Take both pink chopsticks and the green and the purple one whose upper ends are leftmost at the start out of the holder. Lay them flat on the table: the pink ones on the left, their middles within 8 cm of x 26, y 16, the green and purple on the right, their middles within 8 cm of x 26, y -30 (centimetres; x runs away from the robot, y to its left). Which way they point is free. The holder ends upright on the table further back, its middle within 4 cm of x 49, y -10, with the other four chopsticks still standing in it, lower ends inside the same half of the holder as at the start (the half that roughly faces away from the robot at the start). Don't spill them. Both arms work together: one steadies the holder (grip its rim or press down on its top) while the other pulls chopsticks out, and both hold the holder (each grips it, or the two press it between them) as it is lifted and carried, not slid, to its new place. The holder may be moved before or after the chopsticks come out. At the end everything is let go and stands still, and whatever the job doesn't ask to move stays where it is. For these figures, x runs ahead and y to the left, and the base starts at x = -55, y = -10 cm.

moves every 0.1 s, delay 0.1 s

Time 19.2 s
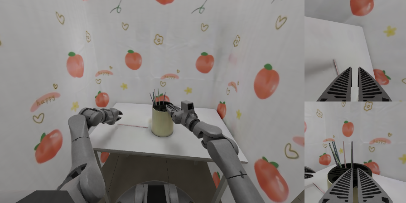C528 R523598423460507592592505539010e558602260 L442624440523551583537417541019e443592289 E500527

L538448508509518518500
L538445508509517519500
L536443508510515521500e483485518
L537444506510515521500e483483518
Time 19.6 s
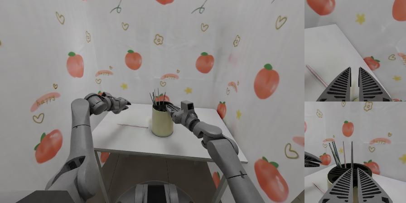C528 R523598423460507592592505539010e558602260 L458603443530548582566427519022e438588294 E500527

L535447503509514520500
L538449497509515521500
L541452492508515521500
L543458487507515520500
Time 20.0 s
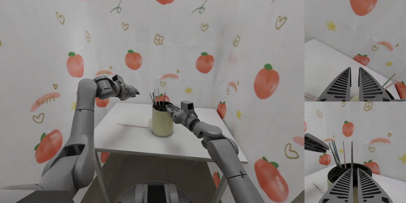C528 R523598423460507592592505539010e558602260 L474582443534547582586449494022e433580302 E500527

L546462483507516519500e483472520
L543474483505514517500e481473517
L532484487504511515500
L529491491503509510500
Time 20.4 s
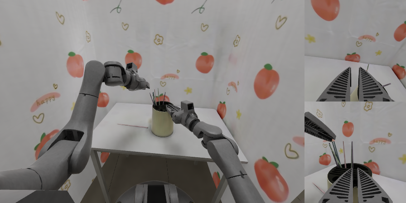C528 R523598423460507592592505539010e558602260 L493569437537550578593475471022e428570310 E500527

L526496493502508507500
L516503498501504504500e487486505
L509507501e483487503
L499506502
